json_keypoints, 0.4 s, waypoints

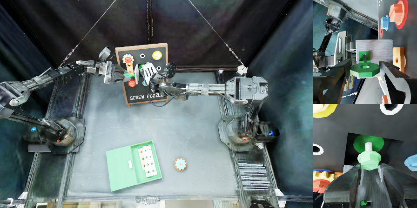R 262 40 223, 77 42 -48, -39 -29 -87, 23. L 222 110 243, 0 -95 -31, 91 13 -39, 40. Camera -286 -20 962, 44 -1 -90, -1 -100 0
{"right": {"points": [169.8, -9.9, 281.1, 270.6, 46.1, 241.7, 253.7, 33.8, 204.2]}, "left": {"points": [221.8, 223.8, 279.7, 249.1, 113.4, 231.4, 194.9, 105.8, 254.8]}}

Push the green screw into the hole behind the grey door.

{"right": {"points": [171.9, -14.9, 279.6, 269.7, 38.5, 234.0, 262.6, 32.7, 216.3]}, "left": {"points": [224.5, 223.7, 281.6, 234.8, 110.1, 242.9, 216.7, 107.5, 250.9]}}
